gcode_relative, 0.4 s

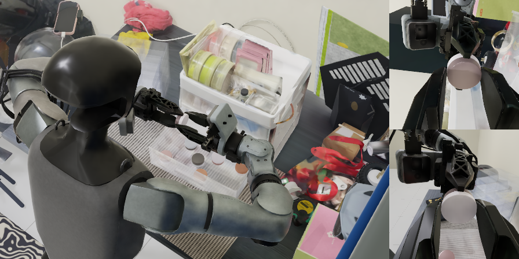R 238 -3 231, -12 99 -1, 99 12 -1, 29. L 236 12 231, 12 -99 0, -11 -2 -99, 29. Camera -275 -425 1093, 47 37 -80, 61 -79 0

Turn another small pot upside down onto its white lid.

T1 G91 G1 X0.3 Y-0.3 Z0.0 A0.1 B0.1 C-0.1 S44.5
T2 G91 G1 X0.4 Y-0.1 Z-0.1 A-0.3 B0.1 C0.0 S17.7
